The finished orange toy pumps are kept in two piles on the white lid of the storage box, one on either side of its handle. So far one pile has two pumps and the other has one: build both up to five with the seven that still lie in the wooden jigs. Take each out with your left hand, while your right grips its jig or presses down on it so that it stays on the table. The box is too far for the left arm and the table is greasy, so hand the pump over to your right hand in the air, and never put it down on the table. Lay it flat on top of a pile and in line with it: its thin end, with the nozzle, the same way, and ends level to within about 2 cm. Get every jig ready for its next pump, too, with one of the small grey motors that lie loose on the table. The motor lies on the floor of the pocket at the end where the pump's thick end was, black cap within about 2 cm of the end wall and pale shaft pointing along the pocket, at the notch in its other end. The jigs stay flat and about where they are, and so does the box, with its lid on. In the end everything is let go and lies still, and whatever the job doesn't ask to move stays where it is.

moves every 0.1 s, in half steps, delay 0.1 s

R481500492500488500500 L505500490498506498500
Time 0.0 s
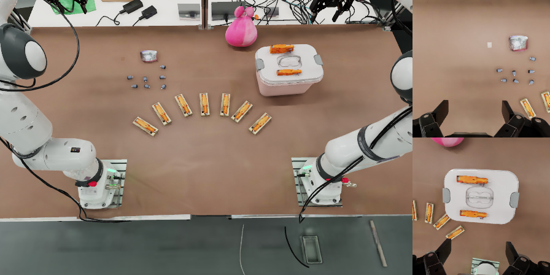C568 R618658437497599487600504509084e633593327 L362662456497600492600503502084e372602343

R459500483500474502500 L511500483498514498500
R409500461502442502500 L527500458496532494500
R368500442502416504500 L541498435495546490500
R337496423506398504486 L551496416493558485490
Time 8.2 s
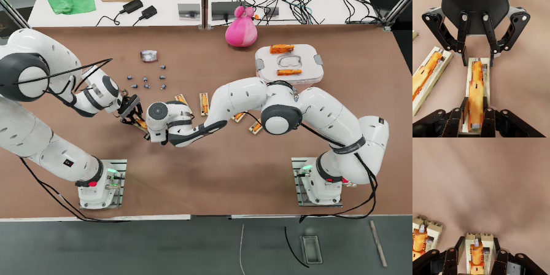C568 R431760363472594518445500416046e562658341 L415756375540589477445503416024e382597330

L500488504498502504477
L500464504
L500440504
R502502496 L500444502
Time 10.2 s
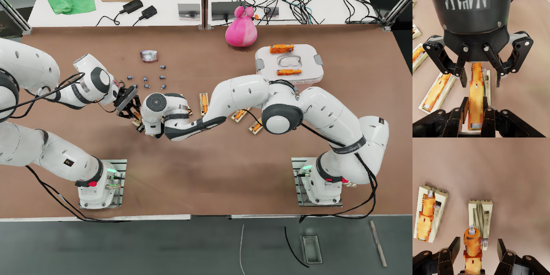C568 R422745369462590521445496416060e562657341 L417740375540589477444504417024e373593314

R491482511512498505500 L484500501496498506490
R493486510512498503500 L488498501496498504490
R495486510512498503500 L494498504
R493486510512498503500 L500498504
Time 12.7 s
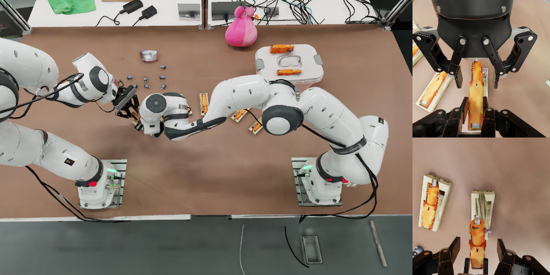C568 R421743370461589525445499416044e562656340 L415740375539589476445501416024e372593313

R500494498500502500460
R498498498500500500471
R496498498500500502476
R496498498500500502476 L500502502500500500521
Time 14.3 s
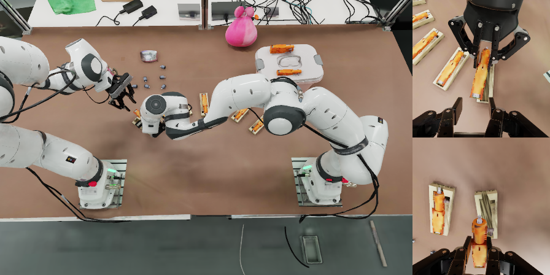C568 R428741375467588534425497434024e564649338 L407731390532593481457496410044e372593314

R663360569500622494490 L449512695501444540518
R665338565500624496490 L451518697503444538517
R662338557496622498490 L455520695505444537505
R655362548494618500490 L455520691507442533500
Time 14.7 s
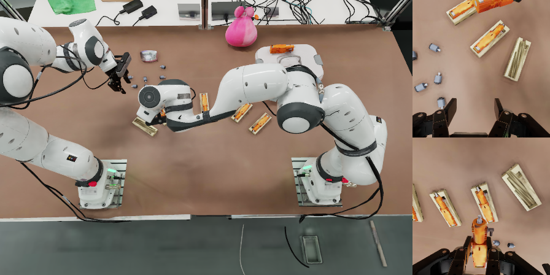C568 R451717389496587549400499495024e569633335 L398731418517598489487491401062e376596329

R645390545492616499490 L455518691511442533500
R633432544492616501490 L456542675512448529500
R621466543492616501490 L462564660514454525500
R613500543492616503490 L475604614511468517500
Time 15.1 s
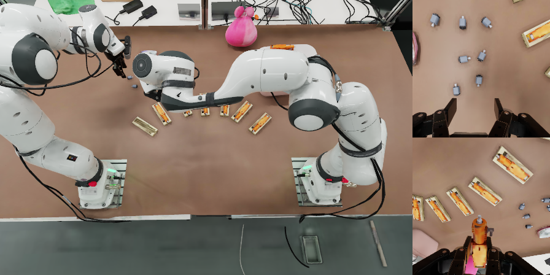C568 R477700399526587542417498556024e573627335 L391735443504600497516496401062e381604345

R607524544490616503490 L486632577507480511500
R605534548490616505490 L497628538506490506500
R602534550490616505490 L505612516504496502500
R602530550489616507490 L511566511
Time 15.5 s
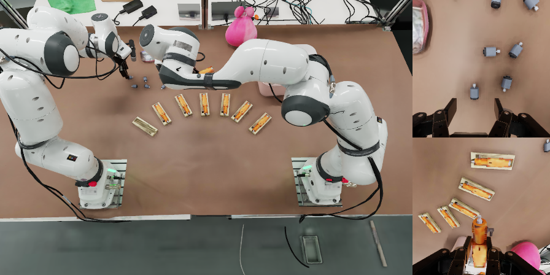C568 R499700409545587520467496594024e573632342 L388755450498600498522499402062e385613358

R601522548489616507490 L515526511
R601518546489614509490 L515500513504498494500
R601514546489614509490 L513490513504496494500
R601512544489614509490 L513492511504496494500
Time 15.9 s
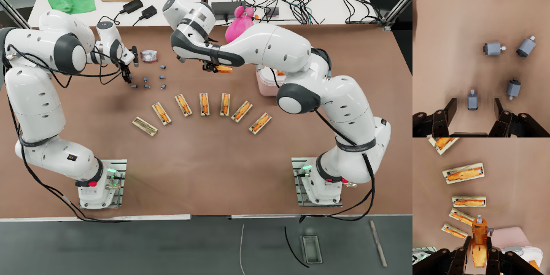C568 R519702420546588490530495595024e579636353 L388760450498600498522498402062e386617362

R603508542489614509490 L513494507504498496500
R603504538489614509490 L515492507504498496500
R608500534489614509490 L515492507504498496500
R606498532491614509490 L515492507504498496500
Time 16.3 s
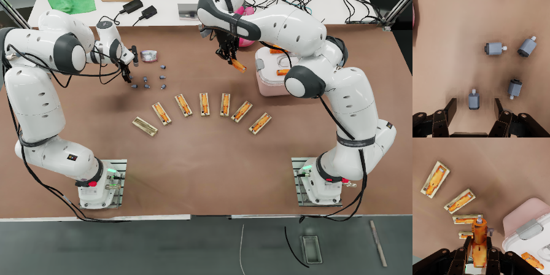C568 R539703432530589465581496559024e590633363 L388760450498600498522498402062e386617362

R604496532491616511490 L513492507504498496500
R602496532493616512490 L514492505504498496500
R600496534493616512490 L510494503
R598496534493614512490 L506494500
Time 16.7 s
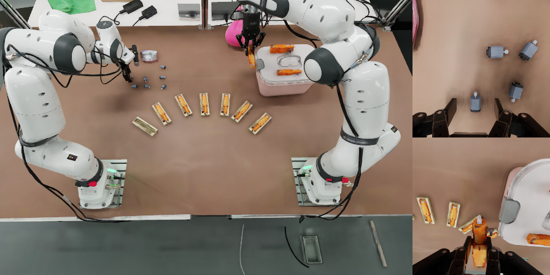C568 R560703442502589455600497498024e605623366 L389760451499600500523500403062e386617362

R593496537495614512490 L502494498
R591496541495614512490 L502496496
R591494543497614512490 L500496496
R591496547497616512490 L500498496
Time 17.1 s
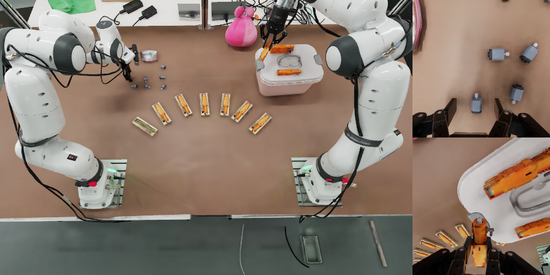C568 R581704451474589463580498439024e617614363 L389759451500600500523500403062e386617362

R590496551499616510490 L498498494
R584502551499612510490 L498500494
R580504552501606510490 L496500494
R555508542501584510490 L496500494
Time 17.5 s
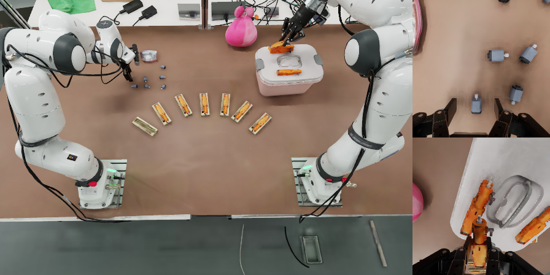C568 R601705461457589486529498404024e625608357 L390759451500600500523500403062e386616362

R532508533501564510490 L496500496
R496506520501532510490
R473504512503510508490
R461498509503498508490
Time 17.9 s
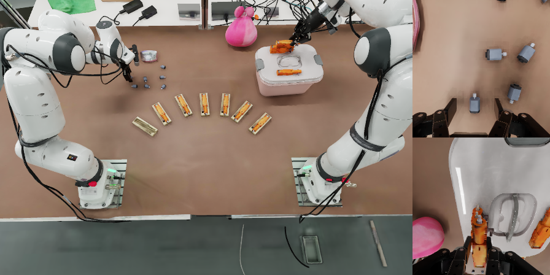C568 R609708463454589496502497400024e628605354 L389759451500600500523500403062e386616362

R459494511505494508490
R459494513505494508490
R461498513506494506490
R463500515506494506490
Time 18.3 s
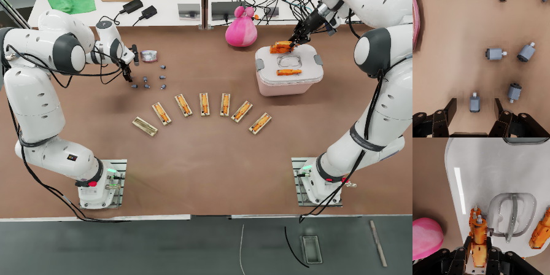C568 R608709462454589496503497400024e628605354 L389759451500600500523500403062e386616361

R465502515506494506490
R465498515506494506490
R465496517506494506490
R465494517506494506490
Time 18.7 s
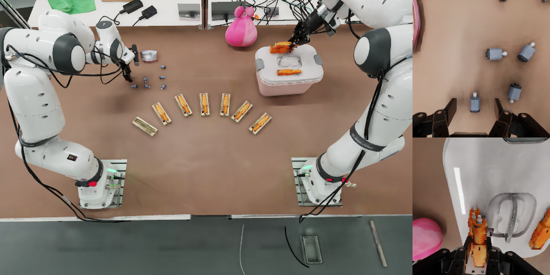C568 R608710462454589496503497400024e628605354 L389759451500600500523500403062e386616361

R465494517506494506490
R471494518506494506490
R477494516506496506490
R481496517506496504490
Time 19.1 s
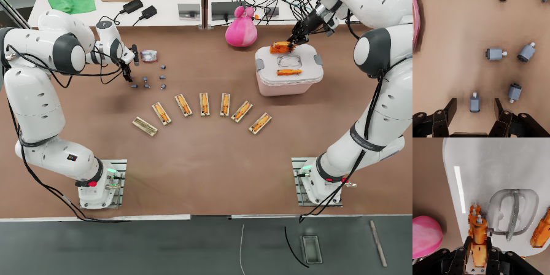C568 R606709463453588496503497400024e628605354 L389759451500600500523500403062e386616361

R485496515506494504490
R489498511504496502490
R495500510
R500504506
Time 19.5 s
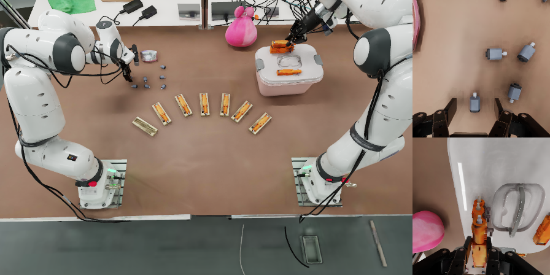C568 R604708464451587498504500400024e627605354 L389759451500600500523500403062e386616361

R502506504
R502506502
R502504502
hold
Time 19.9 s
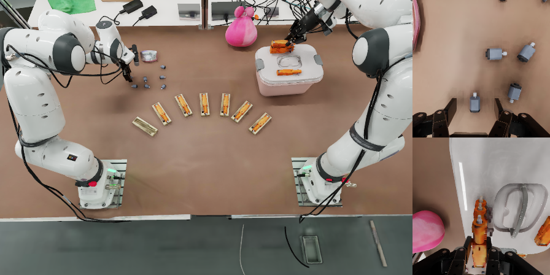C568 R604709464451587497505500400024e627606355 L389759451500600500523500403062e386616361

hold
hold
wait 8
R502502502 L498506502500498500476
R504506506 L496512504500496500476
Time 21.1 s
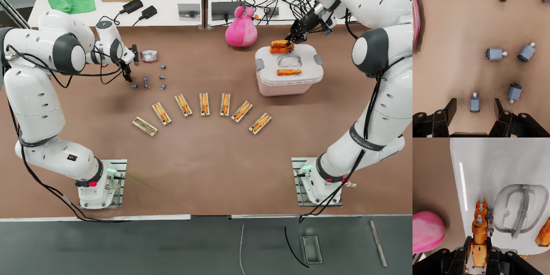C568 R604709465451587498505500400024e627606355 L389759451500600500523500403062e386616362

R504510506 L496516504500496500477
R502516504 L498520504500498500492
R500520504 L500520504
R500522504 L500520504
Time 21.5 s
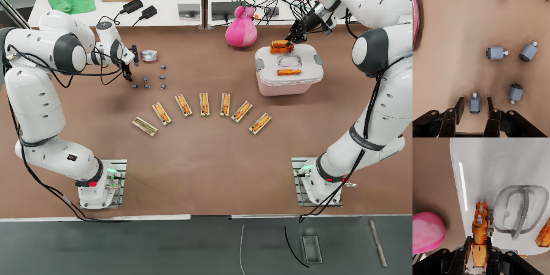C568 R604710465451587498504500400024e627606356 L389761451500600500524500403038e386617362

R500518504 L500516504
R500512504 L502512506
R500506502 L502510506
R498504502 L502508506
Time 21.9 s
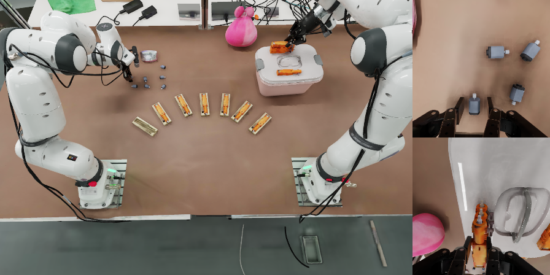C568 R604711465451587497504499400024e627607356 L389762451500600500524500403038e386617363

R498504502500498500529 L502508506498500500462
R498506502500498500529 L502510506498500500462
R498504502500498500529 L502506506498500500463
R500504502500498500520 L502502502498500500479
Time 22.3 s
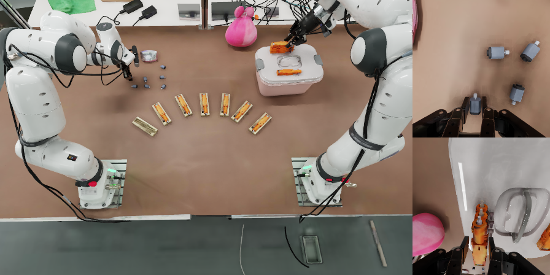C568 R604712465451587497505500400044e627607356 L389761451500600500524500403018e386617362

R500488504500500500508 L502494502498500500483
R500470502 L502486502498500500483
R500436502 L502472502498500500483
R500406496 L502456502
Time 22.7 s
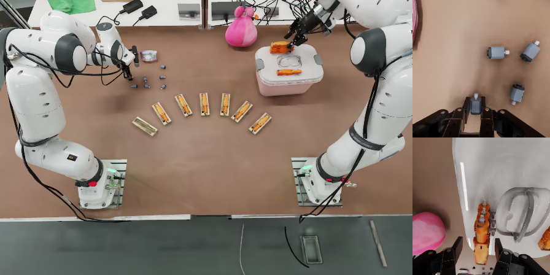C568 R604710467451587498505501400053e627606356 L389761451500600501524501403018e386617362

R501402488 L502420496
R505410482 L503386486498502500490
R512446477494502496500 L512386447496514500490
R514480475492502493500 L519396405498526502490
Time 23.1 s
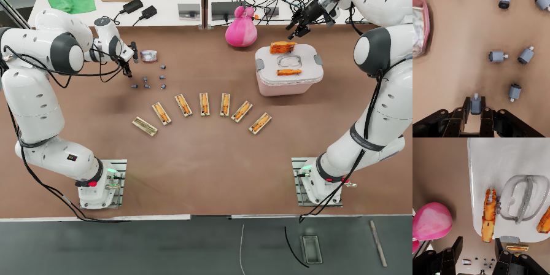C568 R602697468449586500505503400053e628605354 L391751452502600501523501403018e385612357

R514500475492502493500 L532436344498544504490
R514506475492502493500 L544470301496556506490
R514504475492502493500 L551484285498562504490
R514504477492502493500 L551488285502564504490
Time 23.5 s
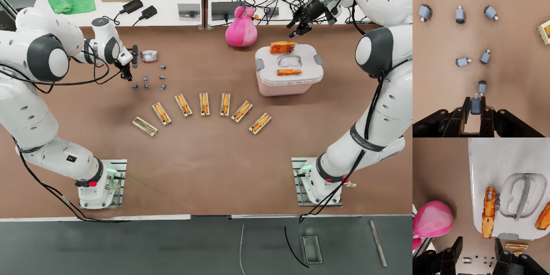C568 R603697468448586500505503400053e628605354 L398746431501600499500499400018e383603344

R514502477492502493500 L546482295504562502490
R512502477492502493500 L543478303504562502490
R510500479494500494500 L543476309504562502490
R505498482 L543478313506562502490
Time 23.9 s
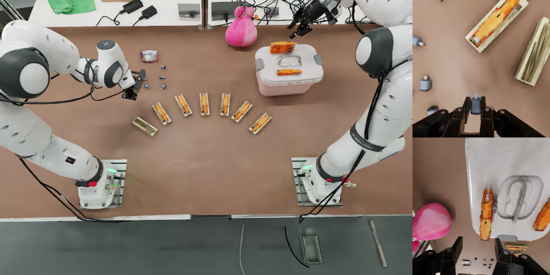C568 R604698467451587498505501400053e628604353 L407747402501600497470498405018e381596328

R503494488 L537492334506556500490
R499492490 L529506354506550500490
R498494494 L516518403506534500490
R496496496 L506526442506522500490
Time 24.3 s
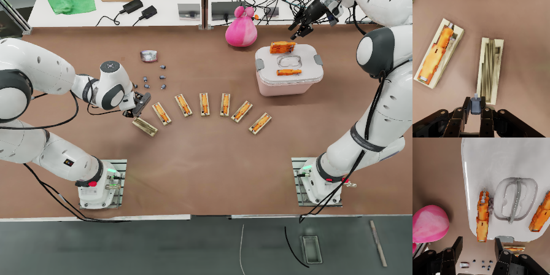C568 R605697465451587497505500400053e629604353 L413749379501600498448499414018e378593317

L500522480504512502490
L496520502502506502490
R498504502 L497514508
R500502504 L497510508
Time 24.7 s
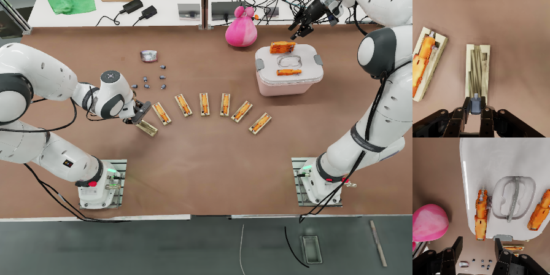C568 R604697465451587497506500400053e629603352 L413752376501600499446500416018e379594317

R502502504 L499512508
R502502504 L499514510
R502502504 L499512510
R502502504 L499506510
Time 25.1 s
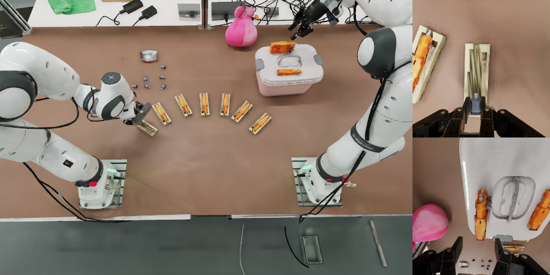C568 R604697465451587497505500400053e629603352 L412754376501600499446500416018e380594319

R500502504 L499502510
R500502504 L501498510
R500502504 L499498510
R500502504 L499498510
R500502504 L499498510
R500502504 L499498510
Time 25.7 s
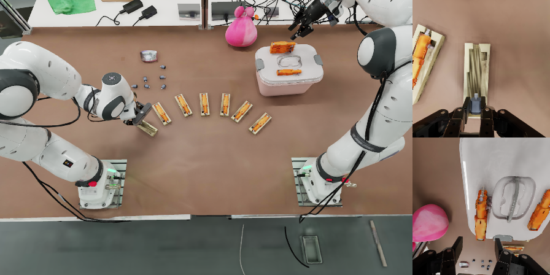C568 R604697465451587497505500400053e629603352 L413755376501600499446500416018e381594320

L499498508
L498500506
L496500504
L498502500
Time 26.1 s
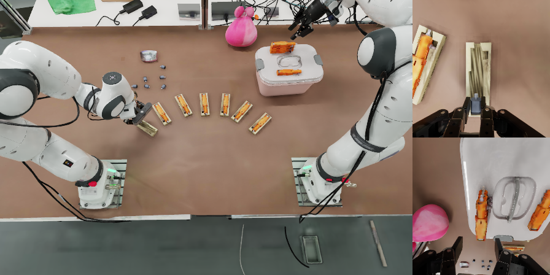C568 R604697465451587497505500400053e629603352 L413754377500600500444500417018e381594321

hold
hold
hold
hold
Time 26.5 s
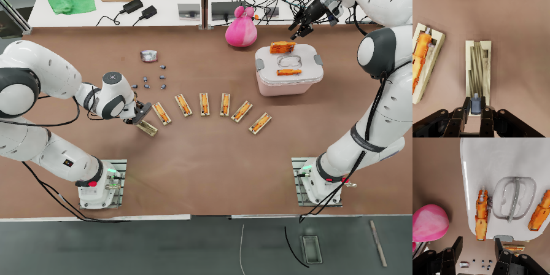C568 R604697465451587497505500400053e629604352 L412755377500600500444500417018e381594321

hold
hold
hold
hold
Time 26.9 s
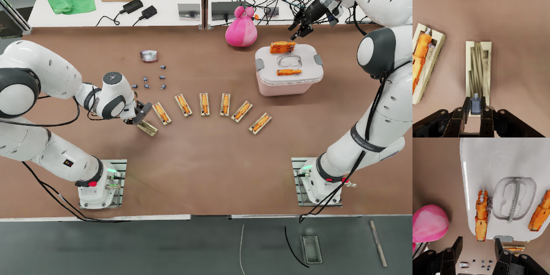C568 R604697465452587497505500400053e629604352 L413755377500600500445500417018e381594321

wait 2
R500480502 L496502504
R500462502 L491508507502502500490
R500468500 L494510506
R501478492 L496514506
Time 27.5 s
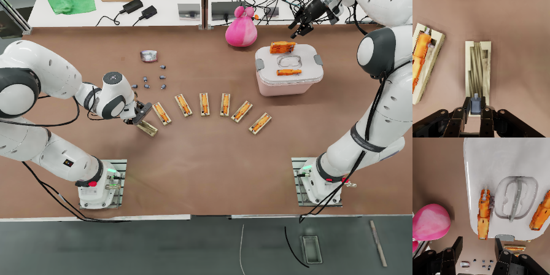C568 R604695467452588499505502400053e628604352 L412755377499600499444499417018e381594321

R482488477498494502521 L500512504
R465494463500486504521 L502510506
R417494435506468506520 L502506506
R377494408511450509508 L502504506
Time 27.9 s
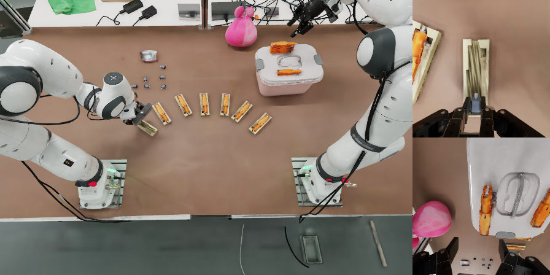C568 R599694466451587497510503401074e627603351 L412756377499600499444498417018e382595322

R346492386517438509500 L502504506502500498514
R337490375521434510500 L502504506502500498512
R343488376525436508500 L502504506502500498512
R353490378527436508500 L500502504502500498505
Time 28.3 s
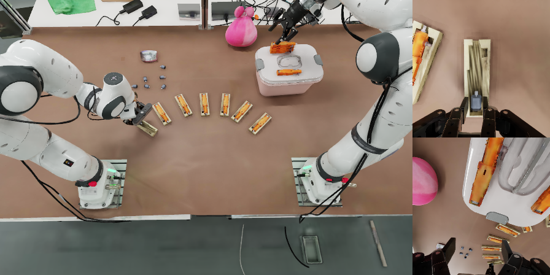C568 R573694452450586488541512409073e624601347 L412756377499600500444499417030e382595323

R361492381528438506500 L498490502
R366494385528438504500 L498478500
R366496387530440500500 L498450500
R366496391530440498500 L498422500
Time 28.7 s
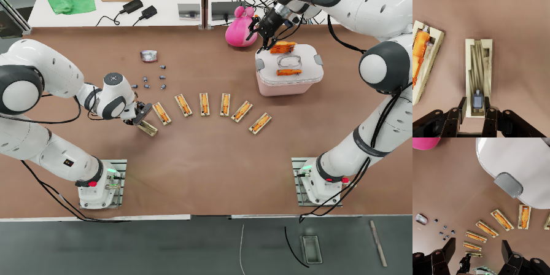C568 R548694437452587484566524429073e620599340 L412756378500600500444500417029e381595322

R366496393532440498500 L506424504492504495540
R366496395532440496500 L515436507489508491540
R370496398532440496500 L537460519475518480540
R369496400533440494500 L558482527464526471531
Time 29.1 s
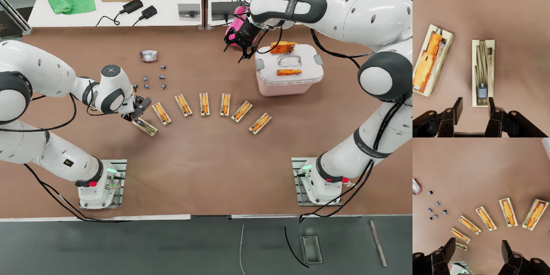C568 R524694422459590485585531457073e615598336 L413748381502600496442498418055e379594318

R367498405533442493500 L573492536458532467519
R362502413535442491500 L581502544457534465506
R356530419535444491500 L584508549459534463500
R351560424535444489500 L588510549459532461500
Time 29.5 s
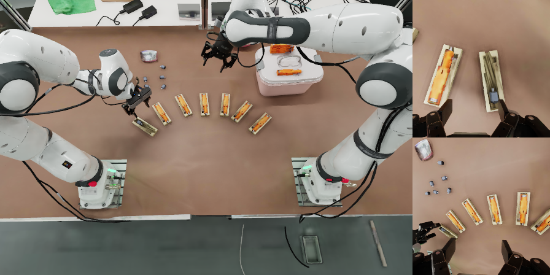C568 R502693406467594491594532490073e608600334 L421746386516596476430494429074e382596327

R349608426533446487500 L586506549461530459500
R345644428533448485500 L584502551463528457500
R341660430535450483500 L577498546469524457500
R339664429536452481500 L573494540473520460500
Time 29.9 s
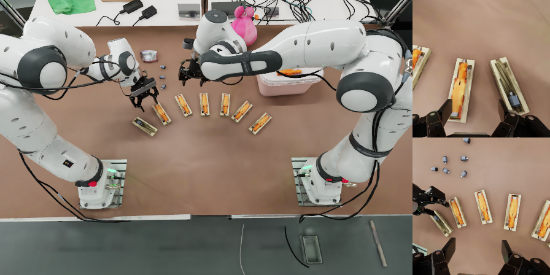C568 R479710392476597502595523523073e594608335 L430748394526586457420494440074e389603342

R337656431536454481500 L560498523480514468500
R338648437538456481500 L551500510488510475500
R359640453533464483500 L540510499493504481500
R378634465531472484500 L535518491497502486500
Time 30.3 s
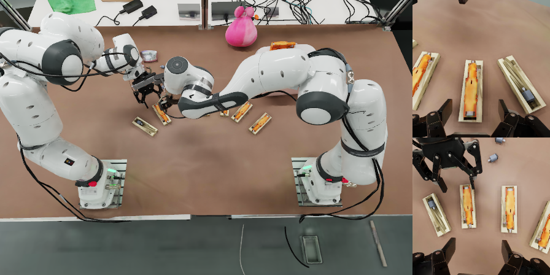C568 R456734378483598514587508549073e575626334 L433751398530581450417497445074e392609351

R422616492521484490500 L531520488497502488500
R457596513513492493500 L531522494499500488500e492514521
R485578535506500496500 L530512498501500488500e489510517
R496564546 L530504500501500488500
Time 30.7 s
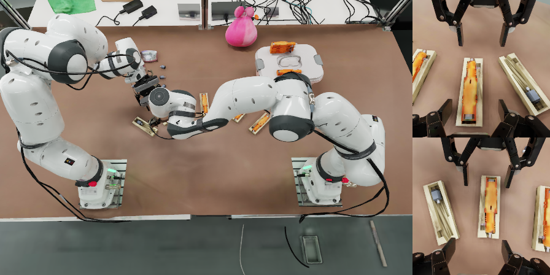C568 R446752374486597520583500556073e564642332 L434756396530580449417497445074e393611354

R499540538 L524492500501500488500
R498524526 L524486500501502490500
R499516516 L524484498501502490500
R499514512 L524484498501504490500
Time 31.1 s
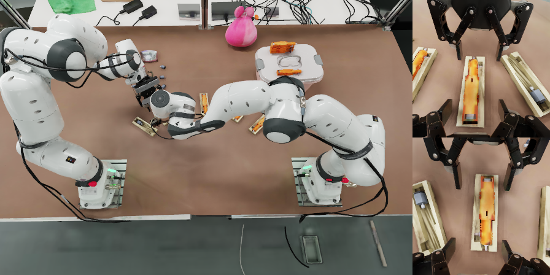C568 R446758378486597521584500555073e562648333 L434756397532580449417498445074e391612355

R501516510 L522486496501502492500
R501518510 L518486495499502492500e482496501
R501512510 L516486495499500492500e480496502
R501504510 L510488497500500494500
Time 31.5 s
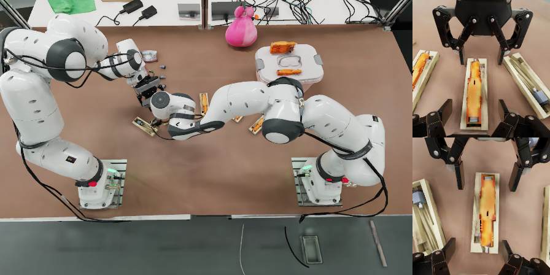C568 R446760378486597521584500555073e561649333 L437756396533579449416499445074e391612355

R501500512 L502492500
R501498512 L500494498
R503500510 L500494496
R503502510 L500496496
